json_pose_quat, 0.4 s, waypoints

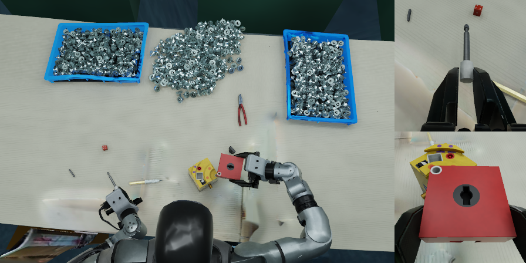R 269 -119 121, 12 86 -49, 99 -14 -1, 72. L 181 251 54, 70 51 -50, 60 -80 3, 12. Camera 42 -8 1158, 31 1 -95, 7 -100 1
{"right": {"position": [0.269, -0.119, 0.121], "rotation": [0.333, -0.654, -0.564, -0.378], "gripper": 0.072}, "left": {"position": [0.181, 0.251, 0.054], "rotation": [0.146, -0.819, -0.282, -0.479], "gripper": 0.012}}

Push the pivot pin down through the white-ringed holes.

{"right": {"rotation": [0.331, -0.657, -0.565, -0.375], "gripper": 0.031}, "left": {"position": [0.245, 0.229, 0.137], "rotation": [0.023, -0.761, -0.209, -0.614], "gripper": 0.000}}
